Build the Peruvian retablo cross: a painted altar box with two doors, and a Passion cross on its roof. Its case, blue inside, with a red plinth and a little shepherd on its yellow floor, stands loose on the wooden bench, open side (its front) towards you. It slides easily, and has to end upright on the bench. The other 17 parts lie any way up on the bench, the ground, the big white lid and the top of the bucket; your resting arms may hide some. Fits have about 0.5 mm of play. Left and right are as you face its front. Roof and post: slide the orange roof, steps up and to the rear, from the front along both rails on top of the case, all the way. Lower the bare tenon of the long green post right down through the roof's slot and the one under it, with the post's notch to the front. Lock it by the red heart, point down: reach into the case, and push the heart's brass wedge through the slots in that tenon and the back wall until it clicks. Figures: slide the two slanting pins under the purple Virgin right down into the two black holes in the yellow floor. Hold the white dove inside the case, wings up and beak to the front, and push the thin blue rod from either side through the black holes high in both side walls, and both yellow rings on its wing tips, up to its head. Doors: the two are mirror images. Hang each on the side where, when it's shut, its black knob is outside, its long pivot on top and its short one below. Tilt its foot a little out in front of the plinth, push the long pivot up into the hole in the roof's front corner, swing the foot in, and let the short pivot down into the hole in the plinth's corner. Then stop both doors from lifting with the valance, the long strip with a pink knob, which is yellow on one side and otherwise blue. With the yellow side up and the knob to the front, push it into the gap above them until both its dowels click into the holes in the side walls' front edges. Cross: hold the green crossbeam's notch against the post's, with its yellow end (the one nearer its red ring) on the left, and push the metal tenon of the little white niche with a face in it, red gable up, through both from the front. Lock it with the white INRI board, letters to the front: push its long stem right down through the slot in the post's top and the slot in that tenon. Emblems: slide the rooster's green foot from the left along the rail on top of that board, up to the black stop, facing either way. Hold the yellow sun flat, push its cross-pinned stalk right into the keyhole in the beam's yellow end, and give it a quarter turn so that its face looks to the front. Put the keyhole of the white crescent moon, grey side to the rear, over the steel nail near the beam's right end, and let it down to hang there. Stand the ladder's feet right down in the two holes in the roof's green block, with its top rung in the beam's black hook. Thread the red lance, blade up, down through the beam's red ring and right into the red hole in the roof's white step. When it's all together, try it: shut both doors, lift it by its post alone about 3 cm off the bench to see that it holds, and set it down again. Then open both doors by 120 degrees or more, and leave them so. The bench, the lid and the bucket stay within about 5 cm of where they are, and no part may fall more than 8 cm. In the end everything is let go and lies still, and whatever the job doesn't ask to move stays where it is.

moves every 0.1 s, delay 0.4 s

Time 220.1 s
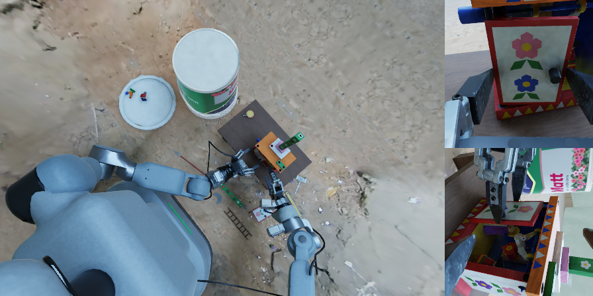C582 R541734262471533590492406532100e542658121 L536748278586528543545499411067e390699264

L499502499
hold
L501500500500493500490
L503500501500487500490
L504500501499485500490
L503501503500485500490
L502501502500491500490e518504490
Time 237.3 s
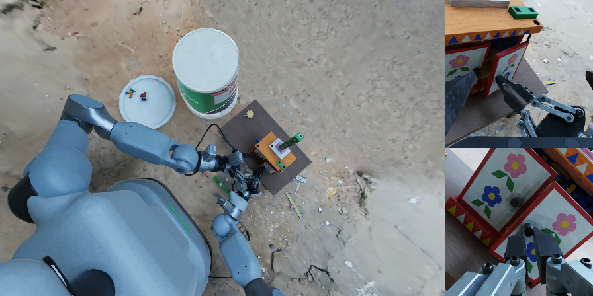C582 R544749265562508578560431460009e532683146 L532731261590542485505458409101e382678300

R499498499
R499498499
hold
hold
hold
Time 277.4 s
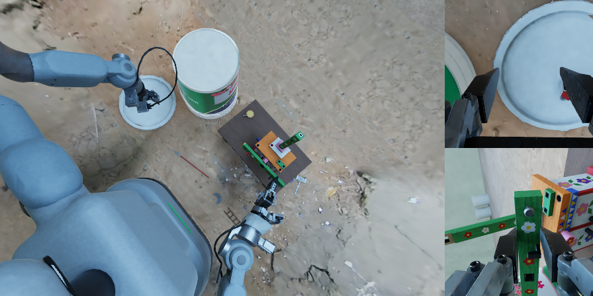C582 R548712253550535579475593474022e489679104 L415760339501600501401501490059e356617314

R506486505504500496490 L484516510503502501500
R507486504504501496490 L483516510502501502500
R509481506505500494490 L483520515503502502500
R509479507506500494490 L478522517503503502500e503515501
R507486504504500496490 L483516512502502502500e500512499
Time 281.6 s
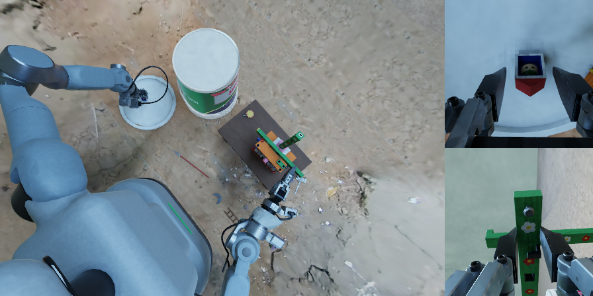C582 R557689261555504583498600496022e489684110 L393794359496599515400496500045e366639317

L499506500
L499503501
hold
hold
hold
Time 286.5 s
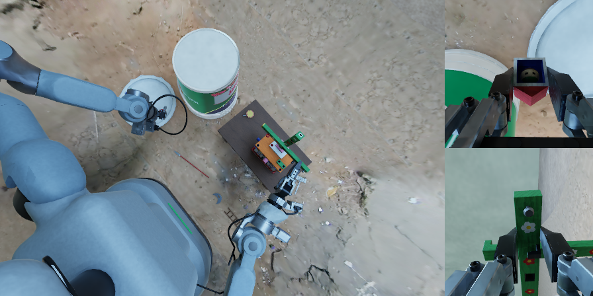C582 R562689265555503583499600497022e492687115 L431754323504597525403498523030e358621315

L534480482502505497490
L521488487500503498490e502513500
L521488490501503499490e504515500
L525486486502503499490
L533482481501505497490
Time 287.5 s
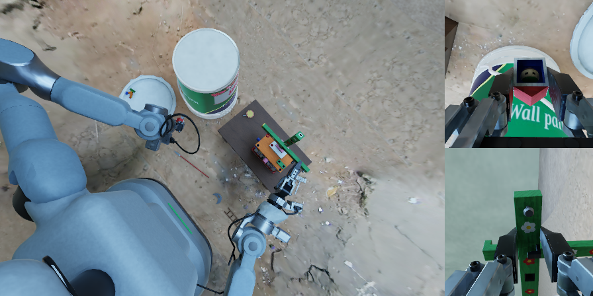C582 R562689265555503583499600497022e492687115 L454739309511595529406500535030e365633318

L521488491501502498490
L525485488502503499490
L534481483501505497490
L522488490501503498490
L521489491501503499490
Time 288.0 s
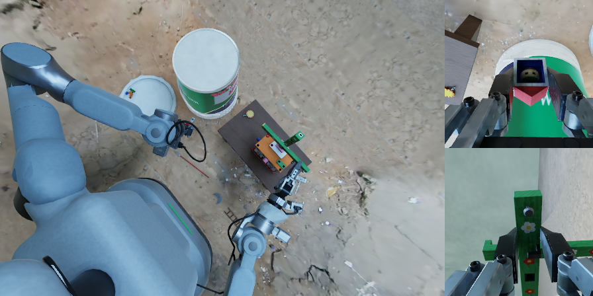C582 R562689265555503583499600497022e492687115 L464733304512594531408499540030e373641320

L526486488501504499490
L533482485501505498490e543493516
L521489492501503498490e532482517
L520489495503503499490
L523487488502504500490
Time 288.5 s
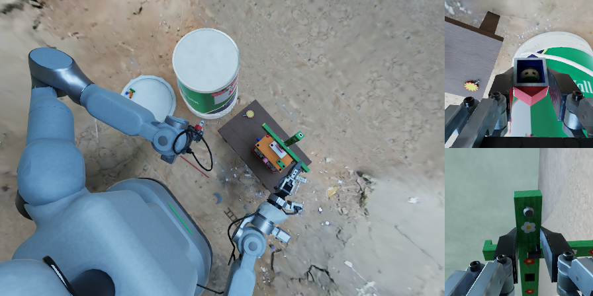C582 R562689265555503583499600497022e492687115 L475726298515593532411499545030e383647322

L532482485502505499490
L519489494502503499490e535474510
L519489495503503499490
L524487489502504500490
L532483485502505499490
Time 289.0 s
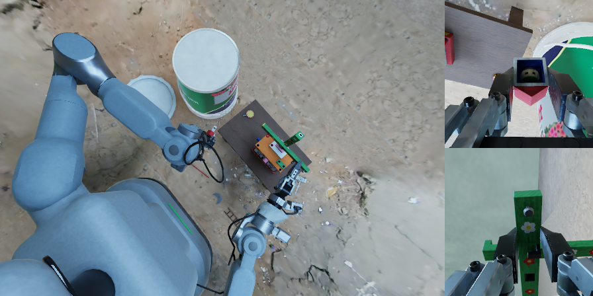C582 R562689265555503583499600497022e492687115 L487719291519593532414500551030e402641328

L519490494502502499490e530475502
L519490493502503499490
L524487489502504499490
L531483484502505498490
L520489492502502499490e528475496
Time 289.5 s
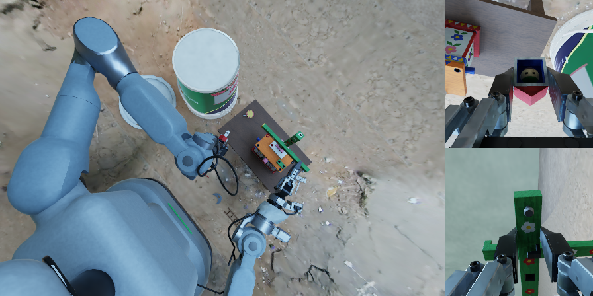C582 R562689265555503583499600497022e492687115 L499712285523591534417500556030e423630330

L519489492502502499490e528473494
L524487489503504499490
L532483484502505498490
L519489491e522477491
L520488491501502499490e523471490
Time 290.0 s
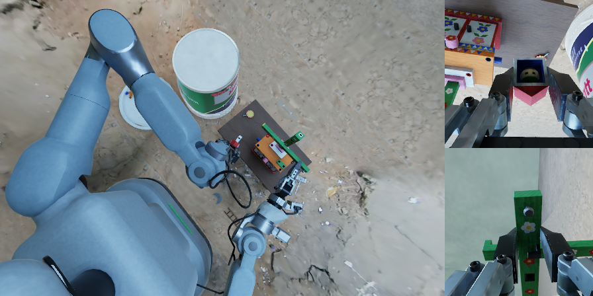C582 R562689265555503583499600497022e492687115 L509706279526590535421499561030e437621328

L525486490503504499490
L532483484503505498490
L519489491e519477487
L518490492501502499490e517471486
L520489494502502499490
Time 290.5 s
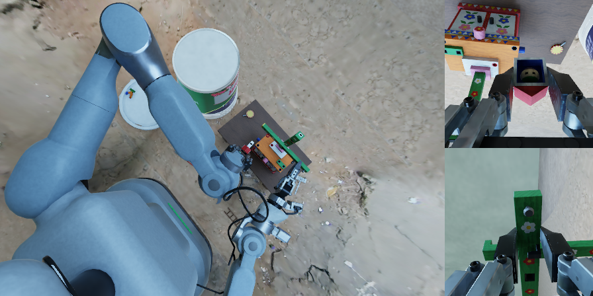C582 R562689265555503583499600497022e492687115 L519701273529589536425498566030e448611324

L521489491502503499490
L517491492e513477486
L512493494501501499490e510472486
L512494501
L509497501501501500490
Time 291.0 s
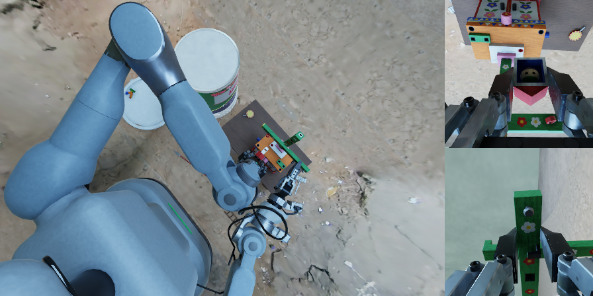C582 R562689265555503583499600497022e492687115 L530695267533587536429497570030e458601317

L509497499e505483490
L509497498e505479489
L509495501502501499490
L508497500
L508498498
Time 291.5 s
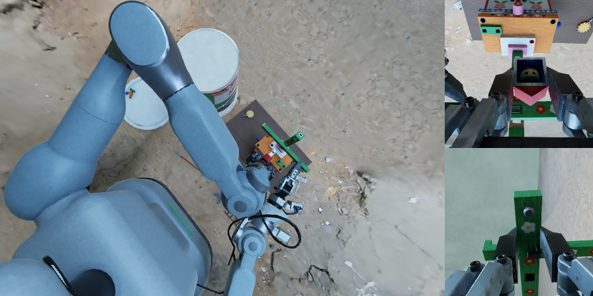C582 R562689265555503583499600497022e492687115 L534693264533587536430497572030e462594312

L506498499e502489494
L503499499e501489495
L502499502
hold
hold
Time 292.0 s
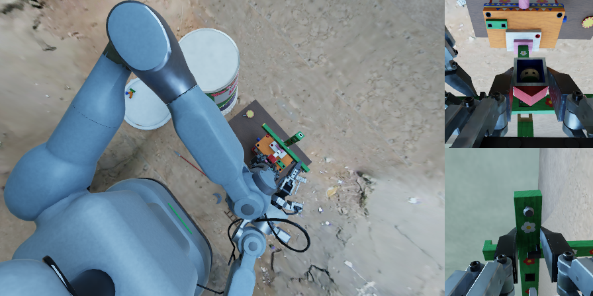C582 R562689265555503583499600497022e492687115 L538691264534587536431497572030e464590309

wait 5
L502500501499502499490
L503499502498503499490
L500499503
hold
hold
hold
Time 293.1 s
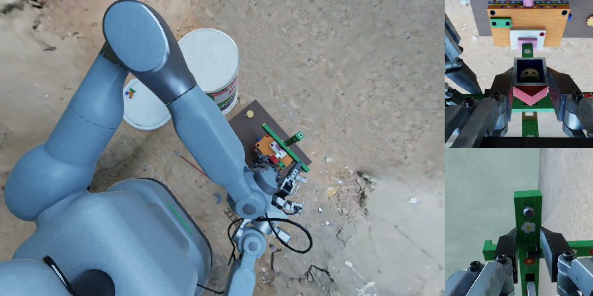C582 R562689265555503583499600497022e492687115 L539691264536587535433498574030e463588309

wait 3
L503500502
L505500503
L505500504
L503500503
L502501503
L503501503
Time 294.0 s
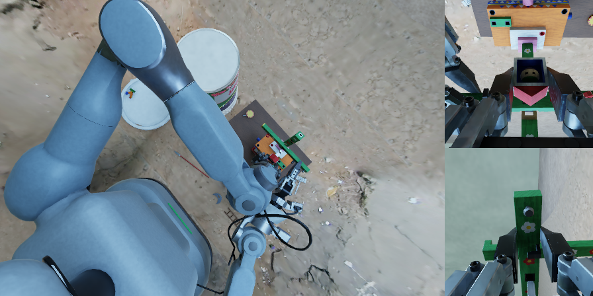C582 R562689265555503583499600497022e492687115 L540691265536587534433498574030e462588310

L503501503
L502501503
L503501503
L504501504
L506500505
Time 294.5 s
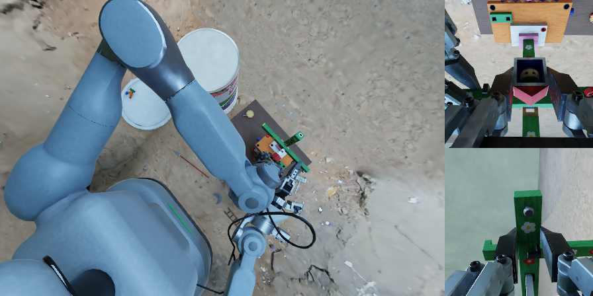C582 R562689265555503583499600496022e492687115 L541691266536587534433498575030e462588310

L505500504
L506500504
L506500505
L506500504
L506500504
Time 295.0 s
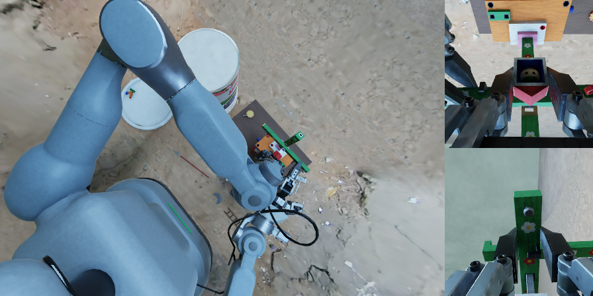C582 R562689265555503583499600496022e492687115 L542691267536587534433498574030e462588310

L506500505
L505500504
L505500504
L506500504499499500490
L506500504
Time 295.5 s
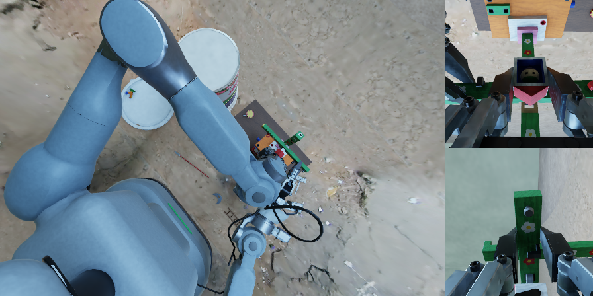C582 R562689265555503583499600496022e492687115 L544691269536587534433498574030e462588310

L504500502
L503500501
L502500500
hold
hold
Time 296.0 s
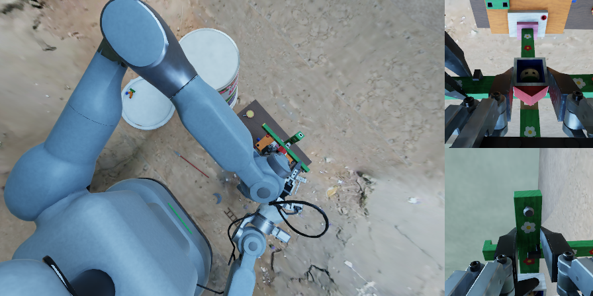C582 R562689265555503583499600497022e492687115 L546691271535587534433498574030e462589310

hold
R500500500500500500520
R500500500500500500520
R495500493500500500517
R491500486500501500506
R489501480
R488501478499500499500
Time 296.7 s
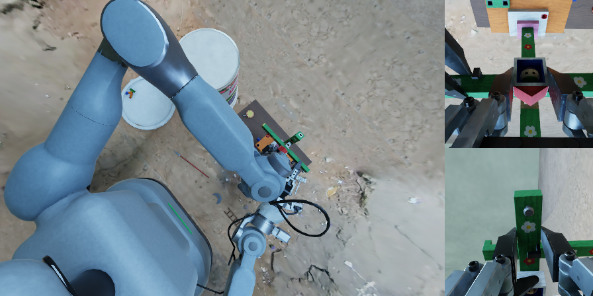C582 R562689265555503583499600497030e492687114 L546691271535587534433499574030e462589310

R488503480496498497500
R489505484494498496500
R493506491491497493500
R496508496488496491500
R499509500487496489500
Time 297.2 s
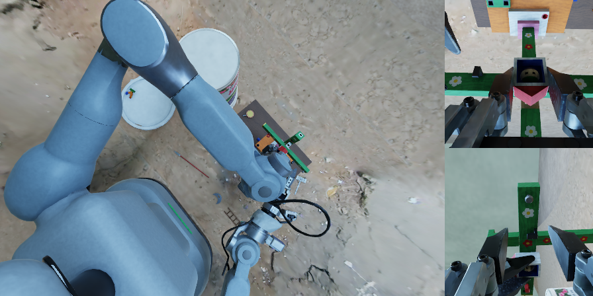C582 R555690257554504584500600494041e490681107 L546691271536587534432499574030e462589310

R499509502487496489500
R501510502487496489500
R501509502487496488500
R502510502487497487500e509499502
R502510503488498487500e507502504
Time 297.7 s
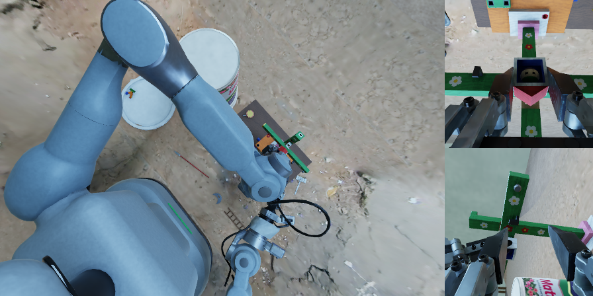C582 R553695255550514585517595474041e496675101 L546691271536587534432499574030e462589310

R503510504489499488500
R503511504488499487500
R503511505488500487500
R502511507489501487500
R502509509490501486500
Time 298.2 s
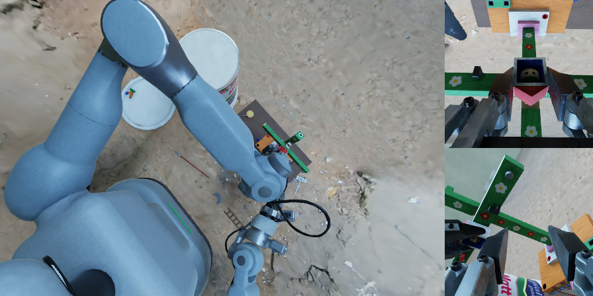C582 R554700256550523583540580455041e502674103 L546691271536587534432499574030e462589310

R501509510490501486500
R501508512491502485500
R500506513492502485500
R499506514492503486500
R499503515493504485500e491521525
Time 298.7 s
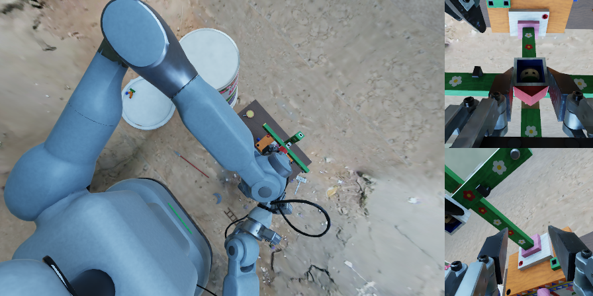C582 R555704258557526578555558441041e504678108 L546691271535587534432499574030e462589310

R497501517494503484500
R496501517494504485500
R496499517495504486500
R494497516496503487500
R496498511497503490500
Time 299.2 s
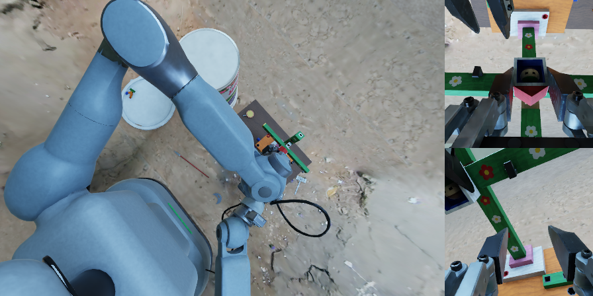C582 R555704265568518572565531431041e502687119 L546691271535587534432499574030e462589310

R496499509498502493500
R497498507498502494500
R498498506499502494500
R498498506499501495500
R498499506499501495500
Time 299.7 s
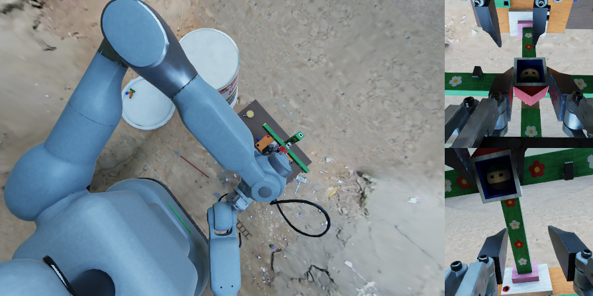C582 R552702273575506566565510425041e499694131 L546691271535587534432499574030e462589310

R498497506499502495500
R499499504499502497500
hold
hold
hold
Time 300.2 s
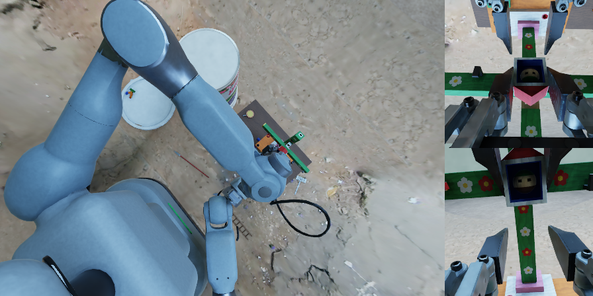C582 R551700276577500564564502423041e498696135 L546691271535587534432499574030e462589310

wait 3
R506500504
R512500509
R514500511
R512500509
R509500508
R506500505
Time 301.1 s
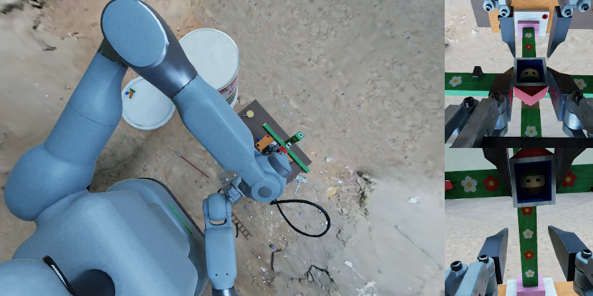C582 R552700277578499563563501422041e498697138 L546691271535587534432499574030e462589310

R505500504
R506501505
R506500506
R506500505
R505500504
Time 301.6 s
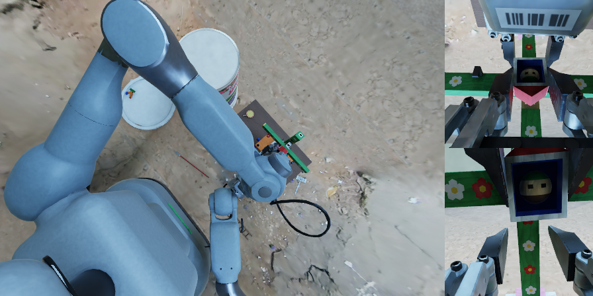C582 R557699281578499563563501422041e500698142 L546691271535587534432499574030e462589310

R503501502
hold
hold
hold
hold
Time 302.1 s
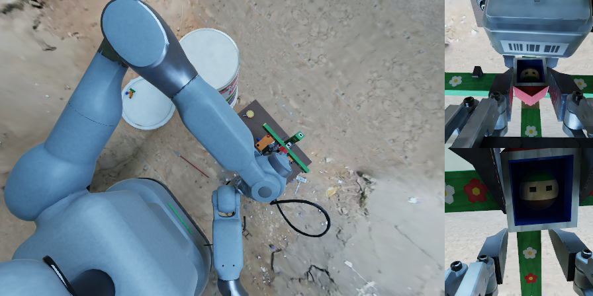C582 R559699283578499563563501422041e501698144 L546691271535587534432499574030e462589310

R500500500500500500492
R500500500500500500492
R500500500500500500484
R500500500500500500484
R500500500500500500484
R500500500500500500485
R500500500500500500486
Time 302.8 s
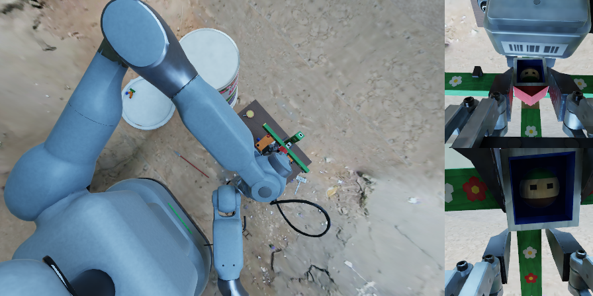C582 R559700283578499563563501422033e501698144 L546691271535587534432499574030e462589310

R500500500500500500492
R500500500500500500492 L501500503501501500490
R500500500500500500492 L501499505502501500490
L501499505
L500500503
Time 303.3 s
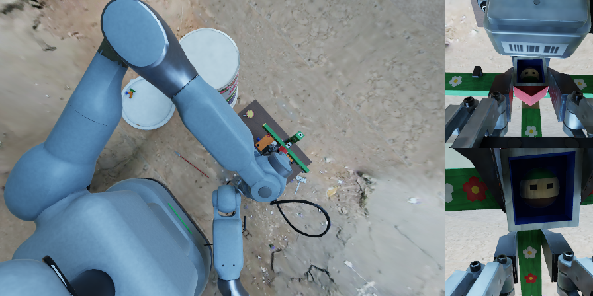C582 R559700283578499563563501422022e501698144 L546691271535587534432499574030e462589310

hold
hold
hold
L501500502
L502499503500500502490
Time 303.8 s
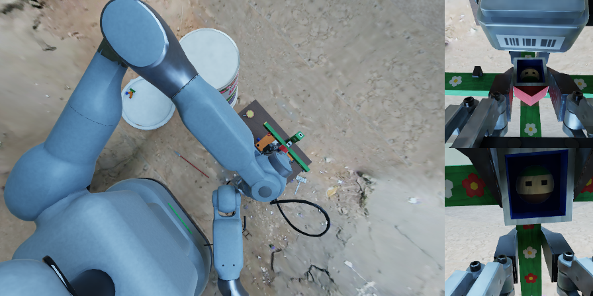C582 R559700283578499563563501422022e501698144 L547691272536587535433498574030e462589310

L502499502
L502499501
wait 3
L501499500
L502500501
L503500502
L503500502
L502500502
L502500502
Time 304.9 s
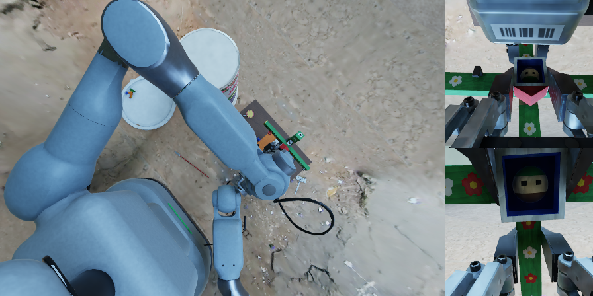C582 R559700283578499563563501422022e501698144 L547690273534587535433496574030e462588310

L504500503
L505501504
L506501505
L506500505
L506500505
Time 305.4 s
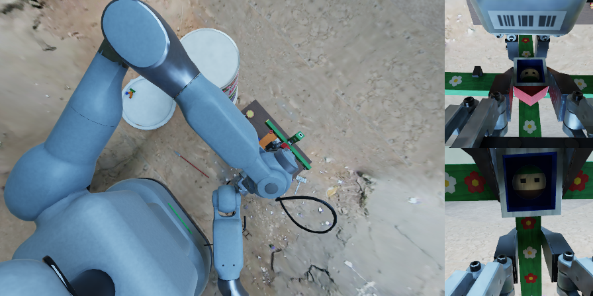C582 R559700283578499563563501422022e501698144 L548690274534587535433496574030e462589310

L506500505
L505500504
L503500503
L503500503
L503500503
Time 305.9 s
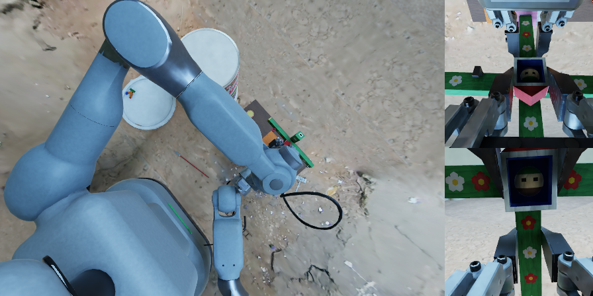C582 R559700283578499563563501422022e501698144 L551690276534587535433496574030e463589310

L503500503
L503500503
L502500502
L502500502
L502500502
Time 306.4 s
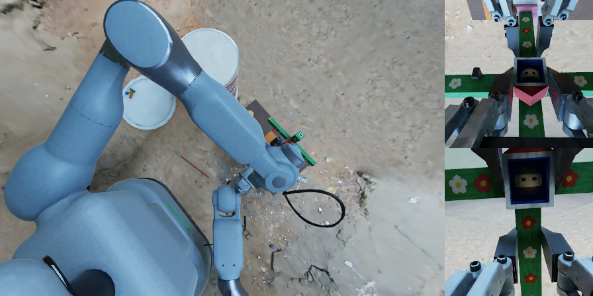C582 R559700283578499563563501422022e501698144 L552690277534587535433496574030e463589310

L502500502
L502500502
L502500502
L501500502
L501500502
R500500500500500500540 L501500501500500500514
R500500500500500500540 L501500500500500500513
R494500494500500500538 L498498499500500500511
R488500488500500500519 L496495497
R491505481498499501508 L495492496
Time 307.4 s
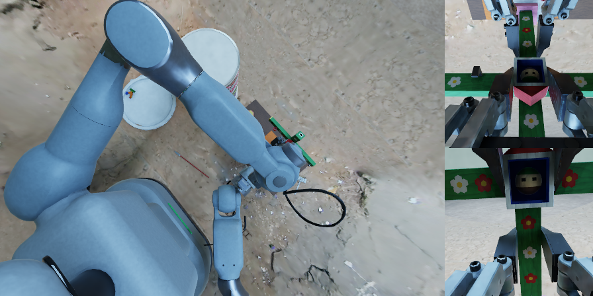C582 R559700283578499563563501422026e501698143 L552690277534587535433496574030e463589310

R498508477497498502500 L494489495
R510511474496498503500 L493489495
R518513473495497503500 L494489495
R518510477496498502500 L494491496
R519511479496498503500 L494491495
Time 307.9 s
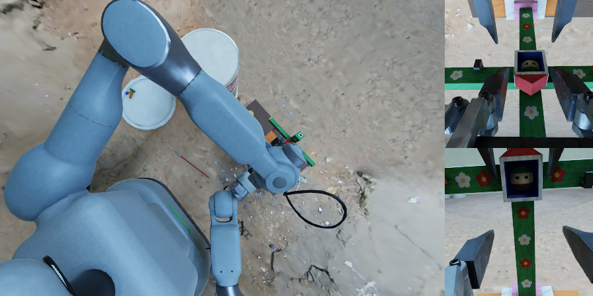C582 R556702277577502564564500423069e502696137 L552687276534587535433496574041e462588310

R520514479495497504500 L493490495
R525514476494497503500e509482476 L493488495
R515508485497498501500e502490486 L495492497
R516510485497499502500 L495492496
R518518482495497504500 L493490495e496487496
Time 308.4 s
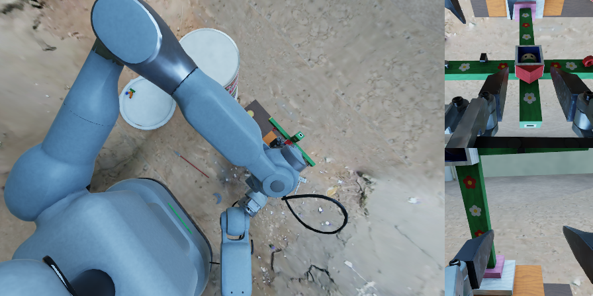C582 R565709265573513567568498427069e507688124 L550683274534587535433496574041e461585310

R525520477494497503500 L493486494e495484495
R515512485496499502500 L495492497
R515514486496499502500 L494493495
R516521485495497504500 L492488494
R523525479493497503500 L492484492
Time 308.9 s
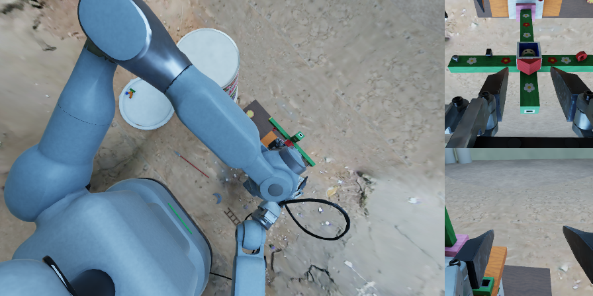C582 R574717256568522570573497431069e512681115 L548677272535587535433497574041e459581309

R521527481493497503500 L494490495e495486494
R521528483493497504500 L497497498e497487494
R520529484493497504500 L498500501
R519530486494497503500 L497502500
R517533488494497504500 L497502499
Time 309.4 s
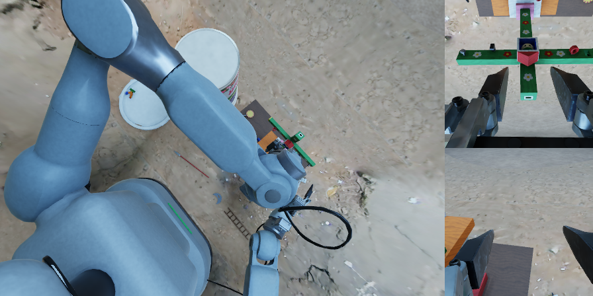C582 R581726250563531571576495435069e516674111 L546672270534587535433497574041e457577308

R516534488493497504500 L497502499
R511519492496498502500e500503503 L497502499
R509521493496498502500e499506505 L497502499e500493496
R508530494495498504500 L498501499e500493495
R512536492493498504500
